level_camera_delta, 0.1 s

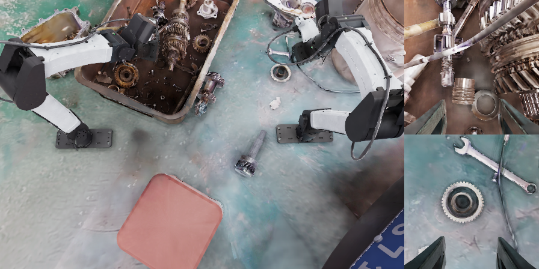R 327 758 484, -11 96 27, 93 0 36, 47. L -192 795 549, 15 80 58, 96 1 -26, 50. Camera 894, -1 96 27, 100 1 0

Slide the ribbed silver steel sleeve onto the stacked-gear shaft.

R500500500500500500499 L492501496501507499501
